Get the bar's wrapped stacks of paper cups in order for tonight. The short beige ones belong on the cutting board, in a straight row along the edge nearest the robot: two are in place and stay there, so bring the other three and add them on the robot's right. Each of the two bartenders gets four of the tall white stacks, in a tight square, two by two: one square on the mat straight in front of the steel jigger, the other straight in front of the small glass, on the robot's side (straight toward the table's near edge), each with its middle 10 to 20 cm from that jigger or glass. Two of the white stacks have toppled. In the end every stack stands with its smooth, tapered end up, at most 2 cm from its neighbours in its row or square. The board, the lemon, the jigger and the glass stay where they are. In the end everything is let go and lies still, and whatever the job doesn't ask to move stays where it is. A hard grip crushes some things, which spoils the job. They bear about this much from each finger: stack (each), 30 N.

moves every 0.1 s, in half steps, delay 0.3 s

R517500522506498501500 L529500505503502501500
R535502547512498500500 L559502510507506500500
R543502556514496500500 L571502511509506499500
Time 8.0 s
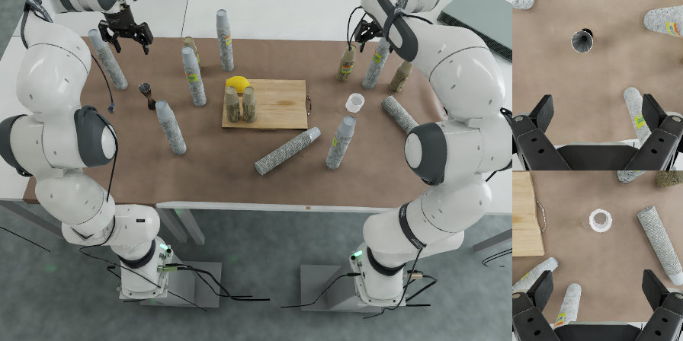C564 R591704454501600499600499495088e600647336 L400705456500600494599500490088e399647341

R552504566516494499500 L586502516513508499500
R557504573519494500500 L591502515516508499500
R559502581521496499500 L596500516519508497500
R545500562516496499500 L573500506515504497500
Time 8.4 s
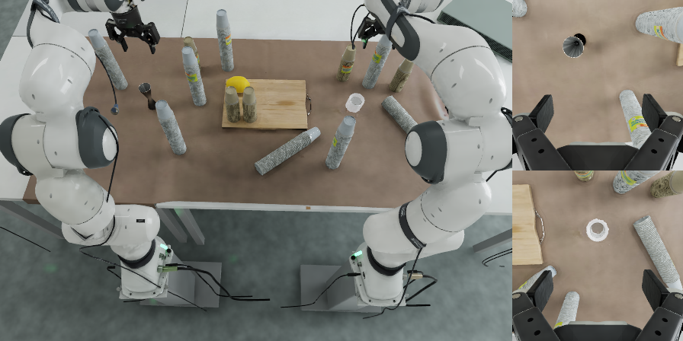C564 R595704459500600504600500494088e601647337 L407705457500600496599500486088e400647341

R544502564515496497500 L572500504518506495500
R542502566516496499500 L569498503523506495500
R543502570516496499500 L570498502525506494500
R541502564513496499500 L565498494522506493500
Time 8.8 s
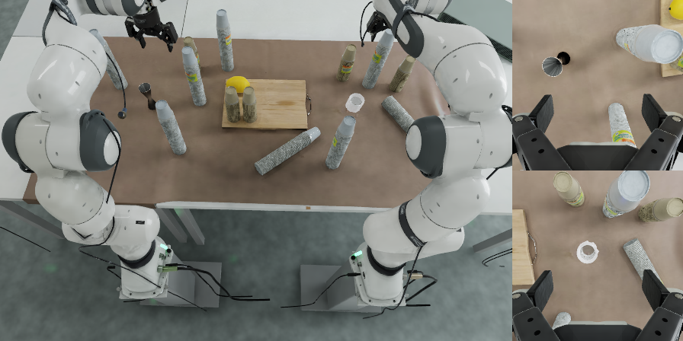C564 R602705468500599513600500494088e602648340 L420706461500600504598500480088e402647340

R533506555512494500500 L554502491519504493500
R523508547509494499500 L543506489516504492500
R519510540507494500500 L534508490515502493500
R514508534507496500500 L528508489511502495500
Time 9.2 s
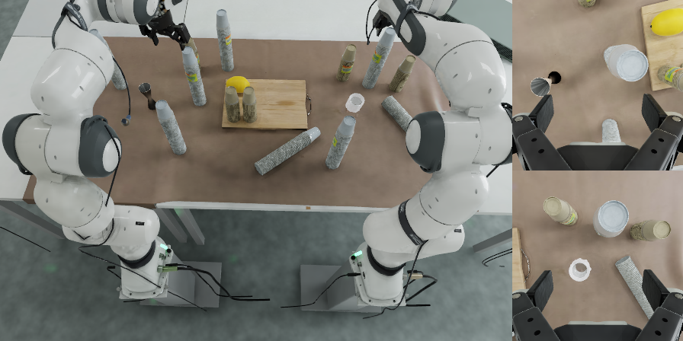C564 R608706476501598520600500495088e603649343 L430707464502599514597501475088e403647338

R512506530506496501500 L526506488511502495500
R511504528506496501500 L524504489508502495500
R510504527506496501500 L524504489508502495500
R510504527506496501500 L524502489508502495500
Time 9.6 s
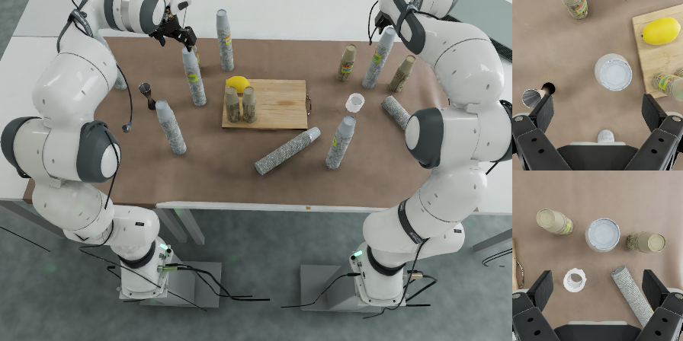C564 R611709480502597523600499495088e603649345 L434709465504598520596501473088e403646335

R508502523504496502500 L521500489508502495500
R507500519504494502500 L515498486507500496500
R504498517504494502500 L511494484504500495500
R501496513 L508492483
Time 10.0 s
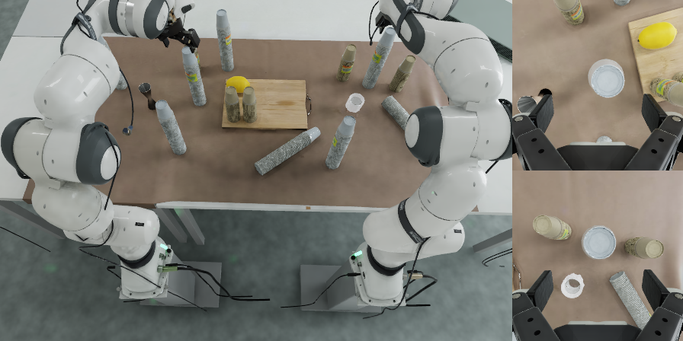C564 R612710482502597524600499495088e604650346 L437711466505597522596501471088e403646334

R500494512 L507492486
R500496512 L507492486
R499496510 L506494487
R498498508 L502494489
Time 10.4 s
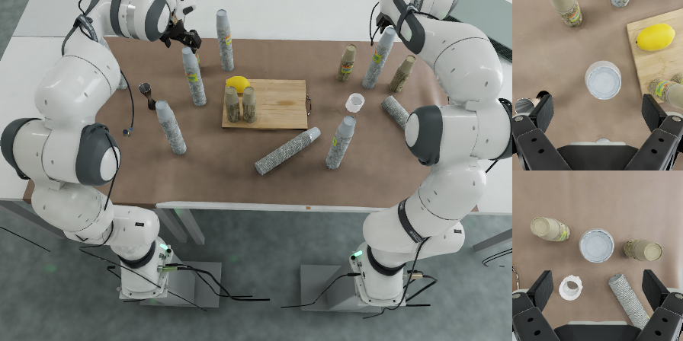C564 R613710483502597525600499496088e604650347 L438711466506597523596501471088e403646334

R499498506 L501498494
R498500504
hold
L500502504
